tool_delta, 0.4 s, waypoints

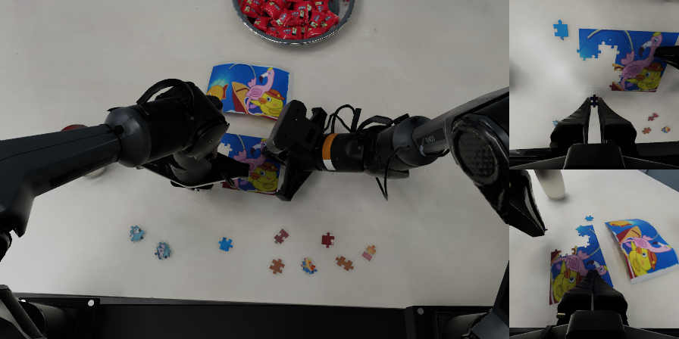R 30 692 294, -66 69 28, 40 1 92, 0. L -87 665 232, 0 100 -1, 99 0 -12, 12. Camera 704, 0 93 36, 100 0 0

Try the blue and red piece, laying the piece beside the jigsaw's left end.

R494500500500497501500 L560493510501500503488
